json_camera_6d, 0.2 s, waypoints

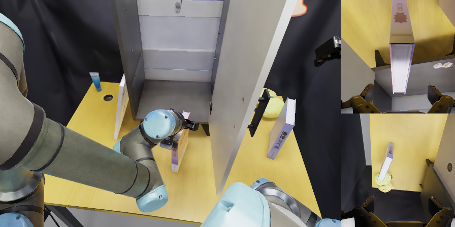R 422 -128 572, 2 25 97, -100 -1 2, 87. L 42 30 861, 24 0 97, -94 -24 23, 87. Camera 908, 0 -69 -73
{"right": {"position": [0.422, -0.128, 0.572], "rotation": [-0.011, 0.969, -0.248, -1.000, -0.006, 0.018], "gripper": 0.087}, "left": {"position": [0.042, 0.030, 0.861], "rotation": [-0.235, 0.971, 0.054, -0.943, -0.241, 0.231], "gripper": 0.087}}

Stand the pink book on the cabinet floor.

{"right": {"position": [0.422, -0.128, 0.572], "rotation": [-0.011, 0.969, -0.248, -1.000, -0.006, 0.018], "gripper": 0.087}, "left": {"position": [0.042, 0.038, 0.868], "rotation": [-0.234, 0.971, 0.055, -0.943, -0.241, 0.232], "gripper": 0.060}}
